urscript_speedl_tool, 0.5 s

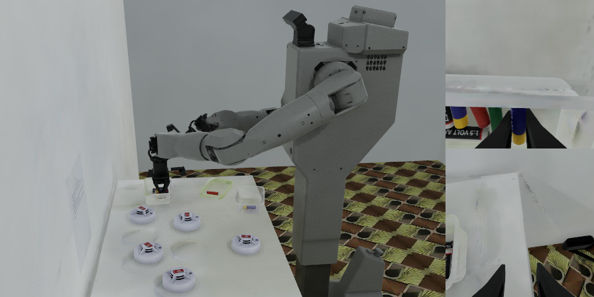R -234 768 2017, -74 68 -5, 2 9 100, 29. L -249 854 1807, 2 100 -1, 17 -1 -99, 13. Base. Camera 884, 0 34 94, 100 0 0

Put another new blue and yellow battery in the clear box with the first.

speedl(in_tool([0.000, 0.000, 0.000, 0.00, 0.00, 0.00]), a=5) # right
rq_move(169) # right
speedl(in_tool([0.087, 0.024, -0.146, 0.04, -0.04, 0.01]), a=5) # left
rq_move(237) # left
set_base([0.000, 0.000, 0.000])
